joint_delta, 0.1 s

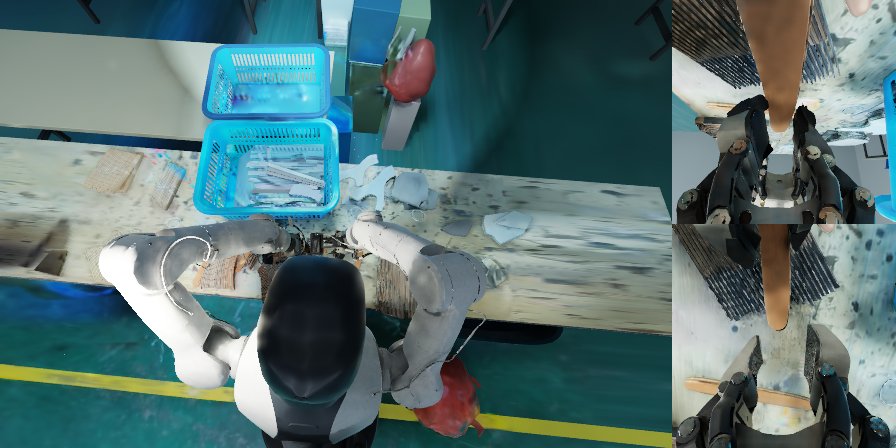R joints 63 -89 -68 -110 12 -31 -7, 351 -7 89, -3 50 -86, 99 12 4, 38. L joints 115 71 -112 -123 162 19 7, 337 77 91, 9 -42 -90, 98 19 0, 21. Camera 77 -45 1072, 35 2 -94, 8 -100 1

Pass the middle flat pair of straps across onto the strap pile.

R494472524500534515512501 L500500500500500500500486
